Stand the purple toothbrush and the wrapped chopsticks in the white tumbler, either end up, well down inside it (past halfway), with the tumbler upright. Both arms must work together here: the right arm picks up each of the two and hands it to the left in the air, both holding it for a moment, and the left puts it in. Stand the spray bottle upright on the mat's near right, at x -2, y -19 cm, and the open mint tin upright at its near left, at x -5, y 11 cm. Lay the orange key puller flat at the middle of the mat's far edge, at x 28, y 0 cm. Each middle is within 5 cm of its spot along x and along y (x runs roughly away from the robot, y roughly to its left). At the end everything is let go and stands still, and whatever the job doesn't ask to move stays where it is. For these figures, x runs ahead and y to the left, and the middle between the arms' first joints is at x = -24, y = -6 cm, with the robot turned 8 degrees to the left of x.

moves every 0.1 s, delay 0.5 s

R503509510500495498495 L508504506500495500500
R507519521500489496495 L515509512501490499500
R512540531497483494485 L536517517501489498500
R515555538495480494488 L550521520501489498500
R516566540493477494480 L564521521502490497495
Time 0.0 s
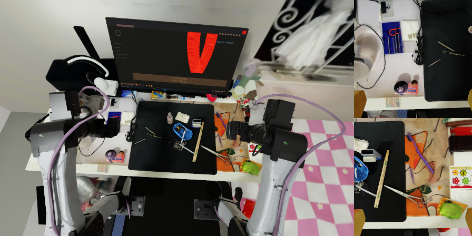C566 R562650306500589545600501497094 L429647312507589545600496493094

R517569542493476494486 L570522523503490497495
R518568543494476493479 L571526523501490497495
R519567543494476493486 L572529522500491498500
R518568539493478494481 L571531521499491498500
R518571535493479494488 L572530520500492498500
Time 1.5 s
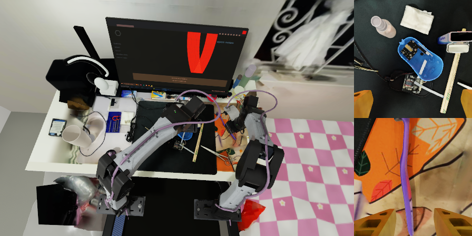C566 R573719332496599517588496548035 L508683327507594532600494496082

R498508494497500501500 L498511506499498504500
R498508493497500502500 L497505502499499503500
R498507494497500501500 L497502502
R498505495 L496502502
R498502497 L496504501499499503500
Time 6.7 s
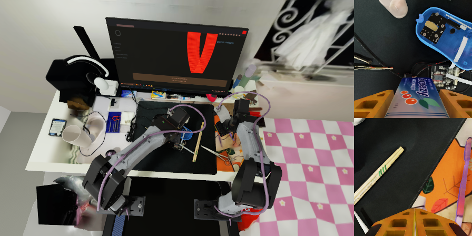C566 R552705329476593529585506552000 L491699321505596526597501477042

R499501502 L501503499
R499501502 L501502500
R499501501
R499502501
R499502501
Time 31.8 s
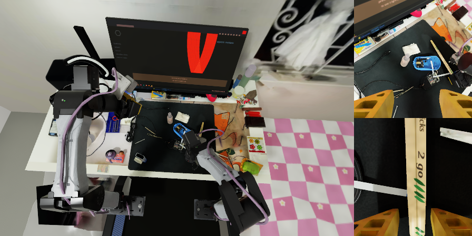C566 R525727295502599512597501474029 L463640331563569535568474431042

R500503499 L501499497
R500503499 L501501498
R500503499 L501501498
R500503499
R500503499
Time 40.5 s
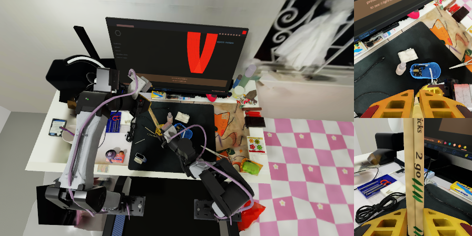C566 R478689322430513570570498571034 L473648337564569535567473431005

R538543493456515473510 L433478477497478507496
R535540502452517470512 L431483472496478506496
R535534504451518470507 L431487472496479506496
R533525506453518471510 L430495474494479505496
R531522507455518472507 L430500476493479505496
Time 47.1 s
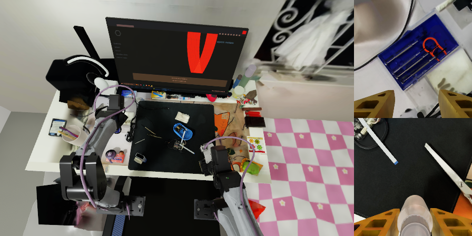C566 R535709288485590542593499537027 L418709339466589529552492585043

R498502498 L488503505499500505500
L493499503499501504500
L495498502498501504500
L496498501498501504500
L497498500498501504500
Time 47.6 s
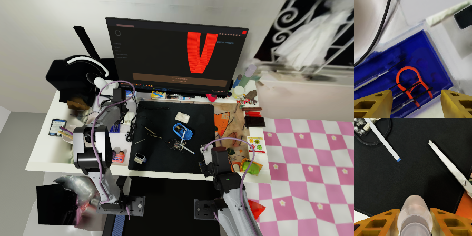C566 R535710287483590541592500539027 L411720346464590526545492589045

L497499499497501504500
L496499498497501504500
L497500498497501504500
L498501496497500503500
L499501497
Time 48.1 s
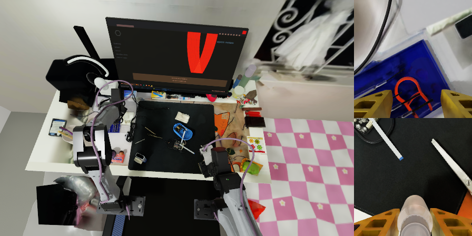C566 R534710287482590541592500540027 L411720348464589528545491589045

L500501498
hold
hold
L502500500
hold
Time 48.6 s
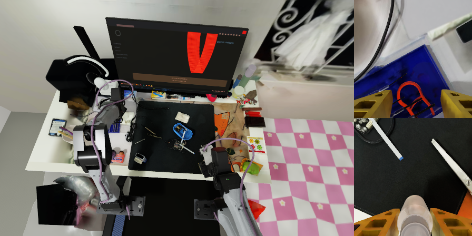C566 R534710287482590541592500540027 L409720347461588525546495589045

hold
hold
hold
R500502503 L500503500
R500505505501500500490 L500507500
R500508505 L500510499499500499500
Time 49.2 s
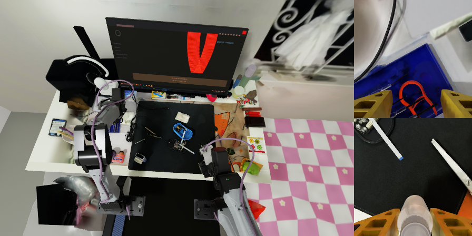C566 R534711287482590540592500540027 L410720347460588525546496589045

R499510506 L500513498498500499500
R499511503 L500513497
R499509503 L500511498498500499500
R500508501501500500490 L500507499
R501508497 L500505499
R501506495498501500531 L500504500
R502503493498501500531 L500503500
R502497489495500499521 L500503500
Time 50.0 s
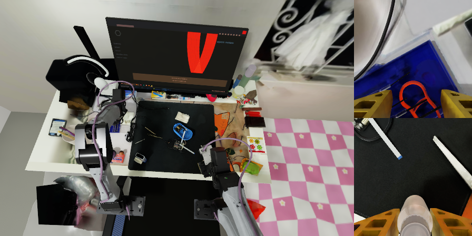C566 R534713288482589542592500540027 L410723347460589523546498589045

R503488486494500499500 L500503500
R502470485494501499500 L501502500
R502453487495502499500 L501502500
R501445485497502499500 L501502499
R501447479497503499500 L501502499
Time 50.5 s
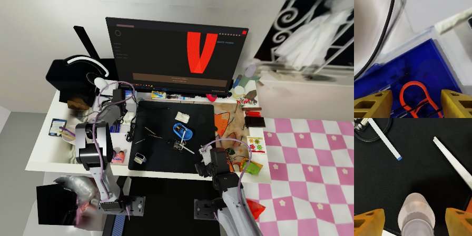C566 R534714287482590540592501540057 L410723346460589522546498589045

R497459477499501499500 L501502499
R495469480501500500500 L501501498
R497484486 L500501498
R501492492 L500501498
R502497496 L500501498
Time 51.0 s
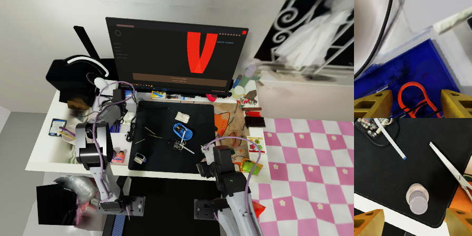C566 R534697284482590540592501539057 L410724347461589523546497589045

R502496499 L501501498
R501495501 L501501498
R501495501 L500501498
R500495501 L500501498
R500497501 L500501498
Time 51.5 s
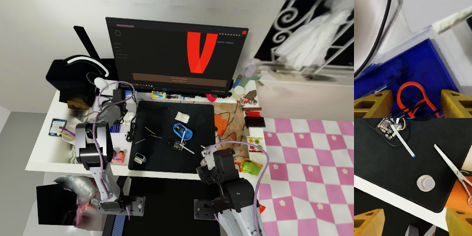C566 R533690279481589540591501541057 L410724347461589523546497589045

L501501498
L500501498
L500501498
hold
hold
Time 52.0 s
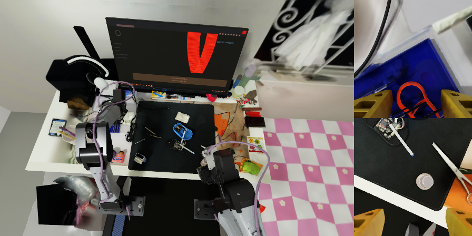C566 R533689279482589541592501539057 L410724347461589523546497589045

L501502498
L501503498
L501503498499500500495
L500503498499500500495
L500503498
L500503498
L501503498
L501503498
L501503498499500499468
L501503498499500499468
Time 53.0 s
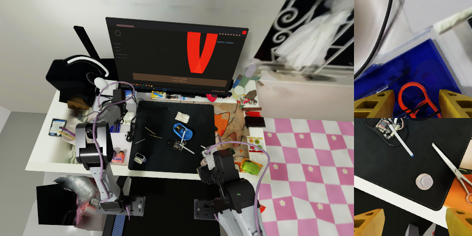C566 R533689279482589541592501539057 L410724347460589523546498589041

L502503499499500499481
L502503499499500499481
L502503499499500499481
L501503499
L501502499
L501502500
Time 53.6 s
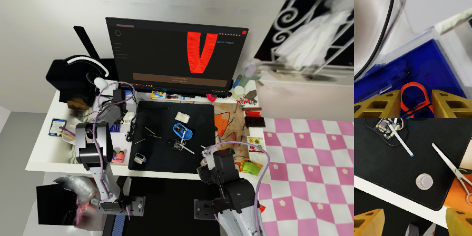C566 R533689279482589541592501539057 L409724347460589523546498589028

L501502500
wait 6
L500496501501500499490
L500491503502500500490
L500486504504500500490
L501481505505500500490
L500476506506500500490
L500471508508500500490
L500470508508500500490
L499468509508500500490
L498469509508500501490
L497469509509500502490
L497469510509500503490
L496469510509499503490
L495469509509499503490
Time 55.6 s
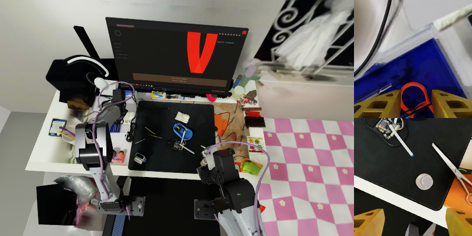C566 R533689279482589541592501539057 L411724346463590523547497588028

L495469509509499503490
L495471509508499503490
L496477509507499503490
L495487506504499503490
L496495504502499503490
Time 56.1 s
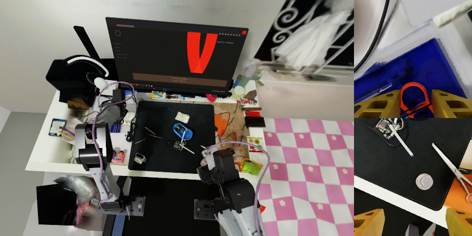C566 R533689279482589541592501539057 L411723346464590523547496588028

L496497504502499503490
L497497504
L498498504
L499498503
L500499502
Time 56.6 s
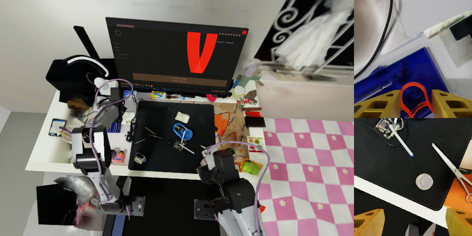C566 R533689279482589541592501539057 L411717347463588528547492588028

hold
hold
hold
hold
L510497490499498499490
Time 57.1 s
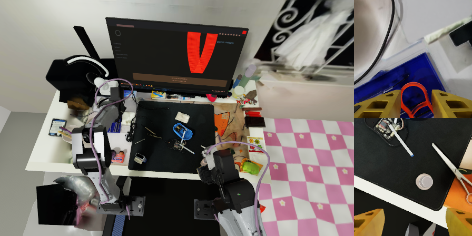C566 R533689279482589541592501539057 L410716348460587529546492588028

L519494479498496499490
L539491470498495499490
L554491463496494498490
L568495469497494496490
L573500475497493495490
L575503486498492494490
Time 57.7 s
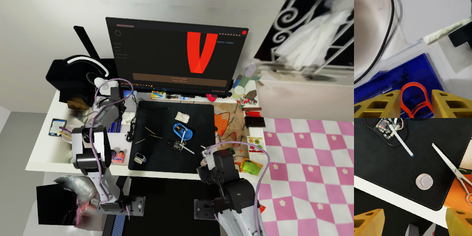C566 R533689279482589541592501539057 L411715348460587530545490589028

L577502497500492493490
L577509502499492493490
L577516499497493494490
L575518499496494495490
L573518501496495495490
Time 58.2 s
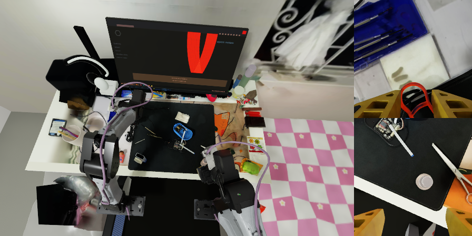C566 R533689279482589541592501539057 L443709343466588534544483588028

L561522505496496496490
L549528508496498498490
L531537509494499500490
L520543510493499501490
L510543509494499501490
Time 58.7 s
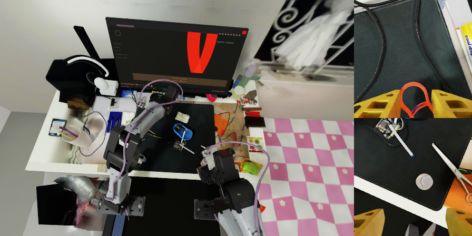C566 R533689279482589541592501539057 L475709351474588540540472587028

L506540508495500501490
L502533503495500501490
L501528501495500501490
L499523498495500501490
L497520496495500501490
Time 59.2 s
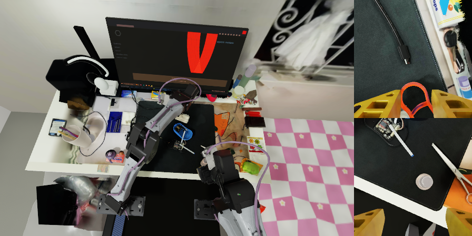C566 R533689279482589541592501539057 L492716360478587544538466586028

L496515494495500501514
L495510493494500501513
L493505491494500502511
L492500488493499502500
L492489481493499502500
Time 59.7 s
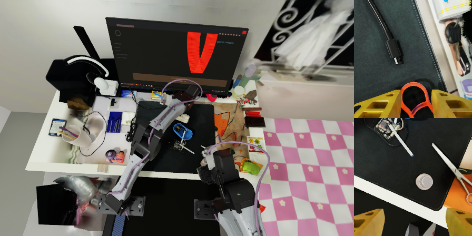C566 R533689279482589541592501539057 L493720362477587544538467586028

L492478475493499502500
L496464469495499502500
L499454464496499501500
L505460467497500501500
L507471471497501501500
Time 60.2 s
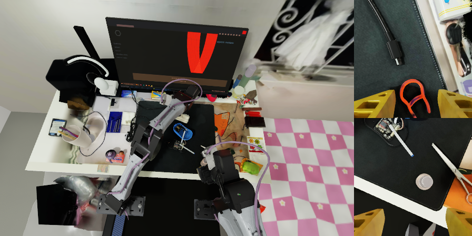C566 R533689279482589541592501539057 L492719361476588542538469587039

L501489479496501502500
L496498486495500503500
L494500490496499503500
L494500491496499502500
L495499492497499502500
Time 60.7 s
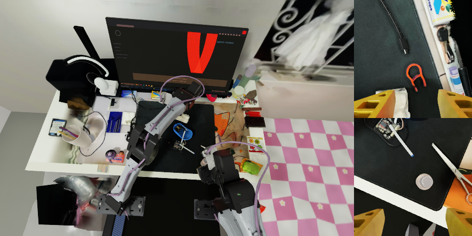C566 R533689279482589541592501539057 L495704354478587544537466587039

L495499493497500502500
L496499494
L497498496
L499498498
L500498499
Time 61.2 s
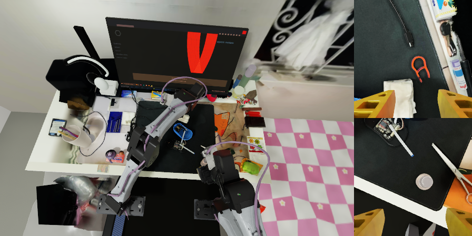C566 R533689279482589541592501539057 L495703352477588541537469587039

L500498500
L501498501
L501498501
hold
hold
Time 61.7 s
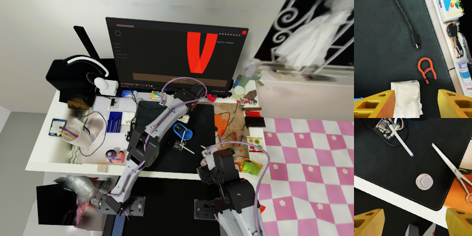C566 R533689279482589541592501539057 L494703350475589539538471588039

hold
hold
hold
hold
hold
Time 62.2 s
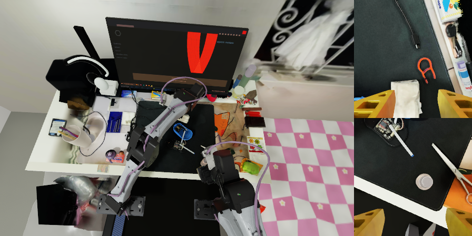C566 R533689279482589541592501539057 L494703350476589540538471588039

hold
hold
hold
hold
hold
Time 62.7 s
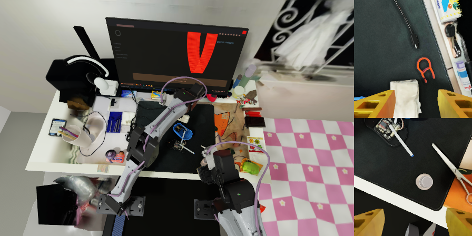C566 R533689279482589541592501539057 L494702351476588540538470588039

hold
hold
hold
hold
hold
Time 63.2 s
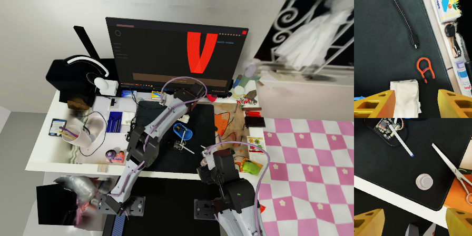C566 R533689279482589541592501539057 L494702351476588540538470588039

done
